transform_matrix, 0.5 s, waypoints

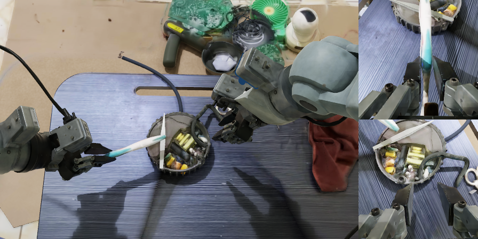R 537 -39 84, 15 42 -89, 93 -36 -1, 31. L 490 161 58, 29 -64 -71, -91 -41 -1, 15. Camera 112 18 929, 47 2 -88, 4 -100 0
right matrix: 0.328 0.933 0.151 0.537 0.832 -0.361 0.421 -0.039 0.447 -0.012 -0.894 0.084; gripper: 0.031
left matrix: 0.281 -0.914 0.293 0.490 -0.650 -0.406 -0.642 0.161 0.706 -0.010 -0.708 0.058; gripper: 0.015

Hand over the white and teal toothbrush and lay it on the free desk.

right matrix: 0.508 0.827 0.240 0.631 0.744 -0.562 0.361 -0.103 0.434 -0.005 -0.901 0.063; gripper: 0.032
left matrix: 0.560 -0.606 0.566 0.500 -0.426 -0.796 -0.430 0.218 0.710 0.000 -0.704 0.047; gripper: 0.000
